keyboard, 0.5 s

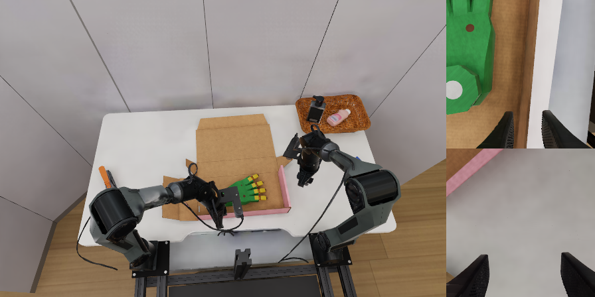R 292 937 399, 17 98 -8, 50 -1 87, 59. L -24 949 275, 30 95 -2, 19 -8 -98, 23. Camera 1051, -2 88 48, 100 2 0

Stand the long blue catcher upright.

R> d59 s3 i1 e6 j2 z5 L> a3 r12 w14 k5 q9 l3
